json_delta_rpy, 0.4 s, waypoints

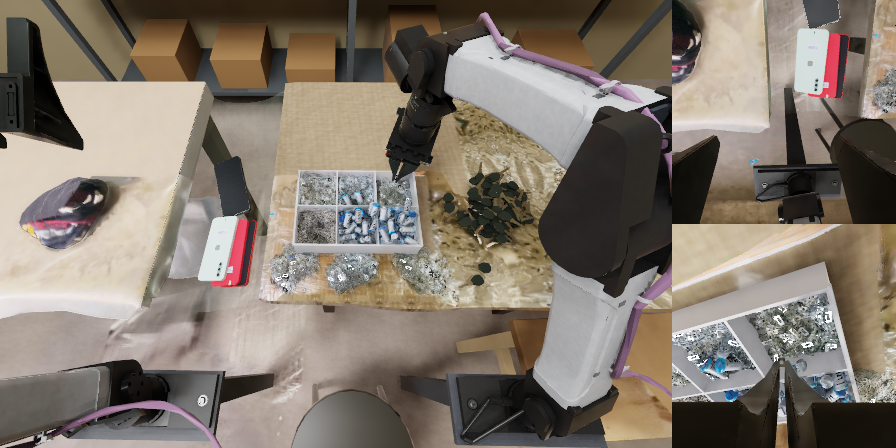R 395 -115 82, 14 3 -99, -36 -93 -8, 4. L 279 339 317, 47 -1 -88, -2 -100 0, 87. Camera 50 -3 571, 43 1 -90, 1 -100 -1

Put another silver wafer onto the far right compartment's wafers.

{"right": {"position": {"x": 2.3, "y": -9.3, "z": -26.8}, "rotation": {"roll": 0.1, "pitch": 1.5, "yaw": 0.9}, "grip": 0.00}, "left": {"position": {"x": 0.0, "y": 0.0, "z": 0.2}, "rotation": {"roll": 0.0, "pitch": -0.1, "yaw": 0.0}}}
